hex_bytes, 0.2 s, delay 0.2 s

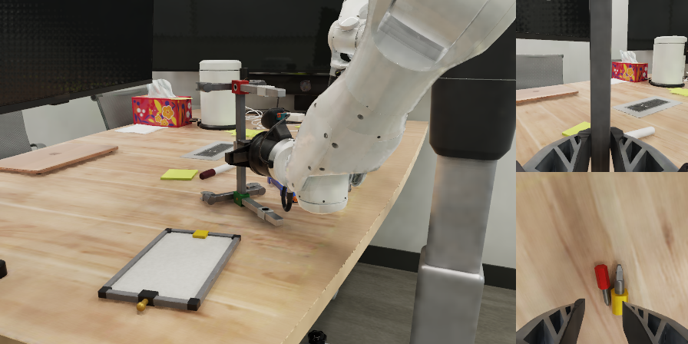R 187 212 1065, -13 99 8, -66 -3 -75, 26. L -33 174 797, -49 0 87, 87 0 49, 11. Camera 294, 0 27 96, 100 0 0

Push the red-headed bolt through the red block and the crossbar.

81B7FB8127F27C778AADA800800800800800800FFF
